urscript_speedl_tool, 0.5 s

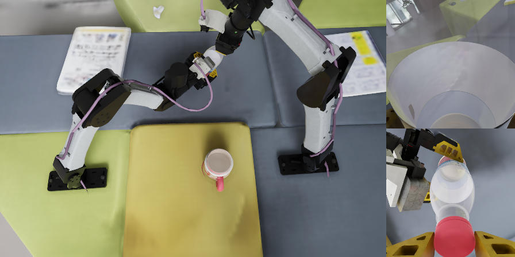R 85 634 545, -24 94 25, 33 -16 93, 31. L 40 784 578, 65 18 74, 65 36 -66, 66. Camera 885, -1 93 38, 100 2 0

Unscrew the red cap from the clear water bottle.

speedl(in_tool([-0.001, 0.002, 0.000, 0.00, 0.00, 0.00]), a=5) # right
rq_move(214) # right
speedl(in_tool([0.001, 0.000, 0.000, 0.00, 0.00, 0.00]), a=5) # left
rq_move(107) # left
